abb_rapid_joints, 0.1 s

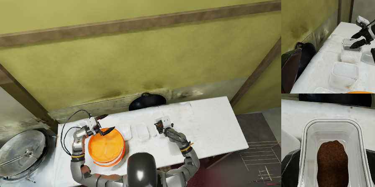R joints -32 -43 9 -15 73 62 -26, 362 -144 143, 73 22 -65, 27 -96 -3, 70. L joints -37 74 4 6 -62 33 -65, 320 167 331, 46 -88 -10, -89 -46 -2, 81. Camera -100 7 1187, 57 -2 -82, -7 -100 -2
T_ROB_R: MoveAbsJ [-32.4,-43.4,9.3,-14.8,73.0,62.3,-25.7], vmax, fine, tool0;
T_ROB_R: g_MoveTo 70.1;
T_ROB_L: MoveAbsJ [-37.2,73.6,3.9,5.8,-62.0,33.2,-65.0], vmax, fine, tool0;
T_ROB_L: g_MoveTo 80.7;

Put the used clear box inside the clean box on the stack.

T_ROB_R: MoveAbsJ [-32.2,-43.4,9.3,-15.1,72.9,62.2,-25.6], vmax, fine, tool0;
T_ROB_R: g_MoveTo 69.2;
T_ROB_L: g_MoveTo 81.8;
